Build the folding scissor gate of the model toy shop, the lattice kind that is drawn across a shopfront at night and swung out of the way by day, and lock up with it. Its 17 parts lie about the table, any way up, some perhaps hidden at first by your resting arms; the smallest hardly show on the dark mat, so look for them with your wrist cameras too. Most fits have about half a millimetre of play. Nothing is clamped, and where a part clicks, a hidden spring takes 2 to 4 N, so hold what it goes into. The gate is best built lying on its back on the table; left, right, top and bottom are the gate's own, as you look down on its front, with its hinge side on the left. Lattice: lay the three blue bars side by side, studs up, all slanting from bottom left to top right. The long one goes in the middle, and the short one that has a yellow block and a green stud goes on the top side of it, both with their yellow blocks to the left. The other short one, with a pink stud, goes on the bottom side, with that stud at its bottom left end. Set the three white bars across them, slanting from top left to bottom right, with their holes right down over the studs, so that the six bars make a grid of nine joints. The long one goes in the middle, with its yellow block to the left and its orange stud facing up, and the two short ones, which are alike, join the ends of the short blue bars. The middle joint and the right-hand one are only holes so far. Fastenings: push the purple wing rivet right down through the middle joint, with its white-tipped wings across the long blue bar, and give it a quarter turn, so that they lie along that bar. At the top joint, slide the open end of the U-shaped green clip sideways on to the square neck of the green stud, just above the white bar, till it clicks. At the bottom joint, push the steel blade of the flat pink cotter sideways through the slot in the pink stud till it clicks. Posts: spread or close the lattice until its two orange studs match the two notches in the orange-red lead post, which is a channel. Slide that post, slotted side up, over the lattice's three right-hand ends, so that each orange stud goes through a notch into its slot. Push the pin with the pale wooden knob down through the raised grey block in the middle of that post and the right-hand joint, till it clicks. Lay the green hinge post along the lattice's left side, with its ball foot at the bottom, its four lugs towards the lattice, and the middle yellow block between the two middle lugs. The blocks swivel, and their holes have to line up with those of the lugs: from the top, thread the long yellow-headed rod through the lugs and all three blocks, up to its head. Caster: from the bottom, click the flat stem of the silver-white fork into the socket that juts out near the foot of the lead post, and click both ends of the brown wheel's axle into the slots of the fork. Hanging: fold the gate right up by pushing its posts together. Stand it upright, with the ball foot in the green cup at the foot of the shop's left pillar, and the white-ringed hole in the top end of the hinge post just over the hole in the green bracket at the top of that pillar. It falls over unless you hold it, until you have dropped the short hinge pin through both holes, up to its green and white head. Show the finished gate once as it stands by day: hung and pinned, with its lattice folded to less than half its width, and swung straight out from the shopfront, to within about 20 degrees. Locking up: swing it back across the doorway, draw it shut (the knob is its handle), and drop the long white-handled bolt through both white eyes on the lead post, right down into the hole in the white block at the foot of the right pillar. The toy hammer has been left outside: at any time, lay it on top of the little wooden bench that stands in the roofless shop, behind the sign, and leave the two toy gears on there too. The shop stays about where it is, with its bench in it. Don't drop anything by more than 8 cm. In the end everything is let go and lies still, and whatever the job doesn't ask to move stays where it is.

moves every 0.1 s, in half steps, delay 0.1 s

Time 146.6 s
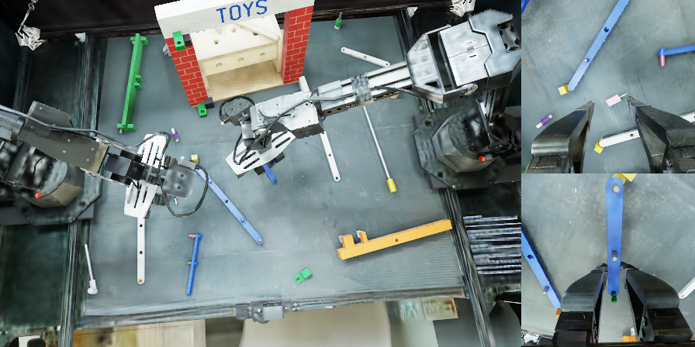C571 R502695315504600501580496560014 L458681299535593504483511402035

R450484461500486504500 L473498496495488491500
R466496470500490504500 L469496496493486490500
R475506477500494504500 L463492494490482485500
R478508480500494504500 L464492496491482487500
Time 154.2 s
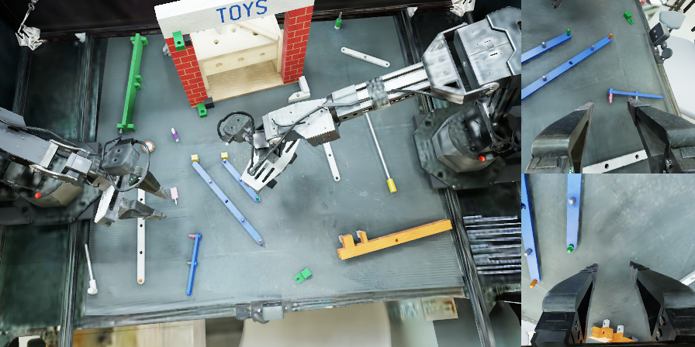C571 R512693312502600499558499581035 L459676286579555474493466406035

R562486524497480504500 L520510478510502481500
R574484525497478506500 L523514475514500479500
R554488521497486504500 L516512483506496486500
R554490521497486504500 L511512492512494489500
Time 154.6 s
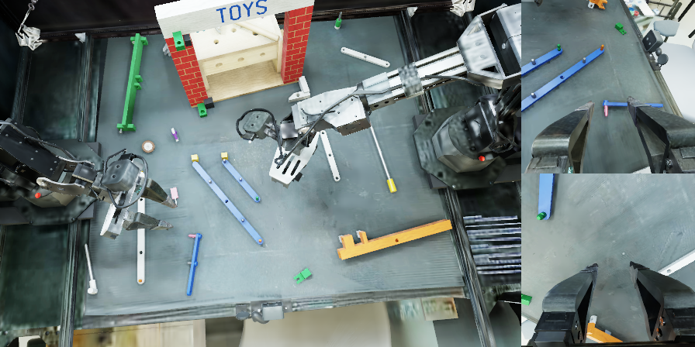C571 R523691315500600498546502589035 L463678281584547475487473404035

R564492523497482504500 L512514496519496488500
R576490525498478505500 L511514487523498488500
R553494520498484505500 L510508493515498490500
R554496521498484505500 L511508492516498492500
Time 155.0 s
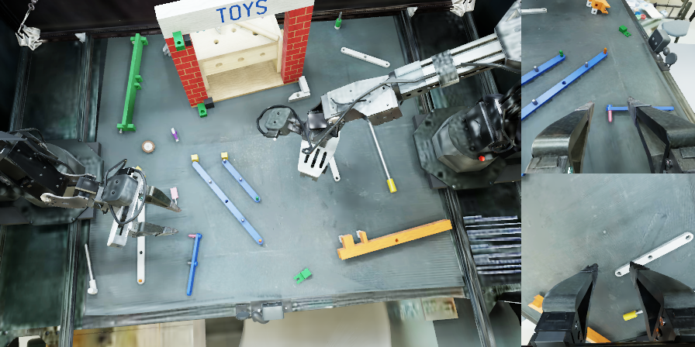C571 R534689318499600497534503594035 L464681280587545482487485402035

R564496527497480504500 L514510493518496491500
R574496534498478505500 L516514487521498489500
R551498525499486503500 L512508489514498493500
R549502533499488503500 L513528491506498495500
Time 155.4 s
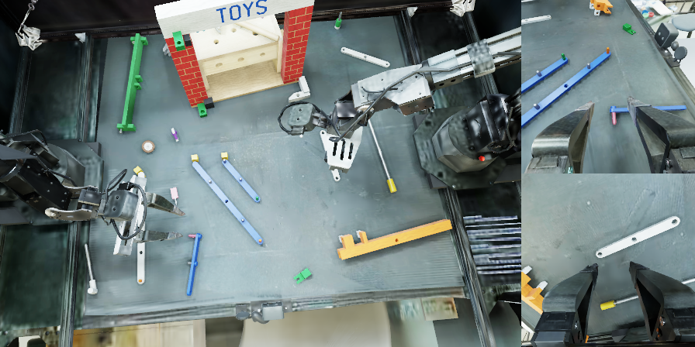C571 R545688322496600496521505598035 L466684279589543488488497401035

R554504544499488503500 L513554491
R561504556500488504500 L512570489
R557508565500496504500 L509544491
R550510569500506504500 L505516493
